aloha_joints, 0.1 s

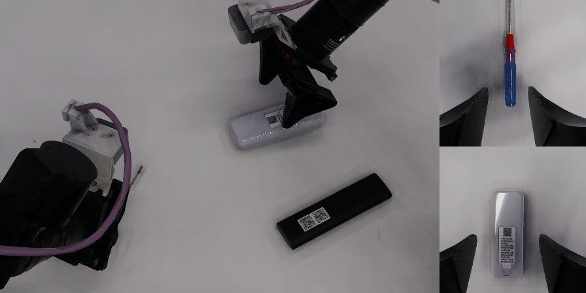R joints 21 122 97 -64 -45 -87, 349 -76 70, -24 66 -71, 95 32 -2, 76. L joints -50 56 19 -13 -16 -17, 183 156 35, 62 -28 -73, -43 -90 -2, 47. Camera -124 7 696, 53 -1 -85, -2 -100 0
[-0.864, 0.975, 0.340, -0.228, -0.282, -0.301, 0.51, 0.358, 2.137, 1.685, -1.112, -0.781, -1.521, 0.82]

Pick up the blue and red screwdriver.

[-0.865, 0.995, 0.301, -0.125, -0.287, -0.309, 0.50, 0.358, 2.137, 1.684, -1.112, -0.781, -1.521, 0.82]
